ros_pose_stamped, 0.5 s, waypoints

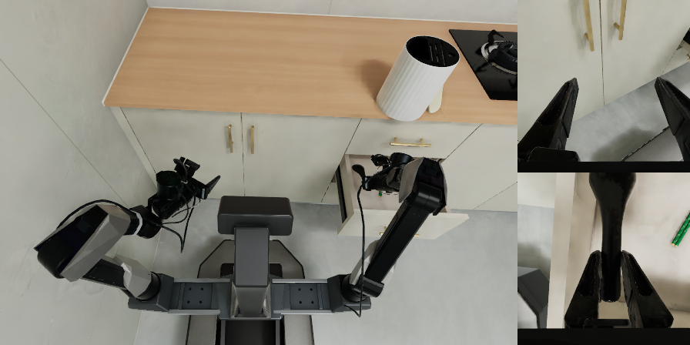R 375 -441 -66, 51 12 -85, 9 -99 -8, 22. L 296 143 112, 81 -48 -34, -51 -86 1, 74. Camera -165 0 836, 54 -2 -84, 0 -100 3
right_pose: {position: {x: 0.3753, y: -0.4415, z: -0.0663}, orientation: {x: -0.962, y: -0.030, z: -0.267, w: 0.052}}
right_gripper: {position: 0.0216}
left_pose: {position: {x: 0.2962, y: 0.1429, z: 0.1117}, orientation: {x: 0.790, y: -0.215, z: 0.553, w: 0.154}}
left_gripper: {position: 0.0740}

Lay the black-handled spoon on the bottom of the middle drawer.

right_pose: {position: {x: 0.4326, y: -0.4691, z: -0.1886}, orientation: {x: -0.922, y: -0.182, z: -0.334, w: 0.071}}
right_gripper: {position: 0.0000}
left_pose: {position: {x: 0.2963, y: 0.1428, z: 0.1120}, orientation: {x: 0.790, y: -0.215, z: 0.553, w: 0.154}}
left_gripper: {position: 0.0751}
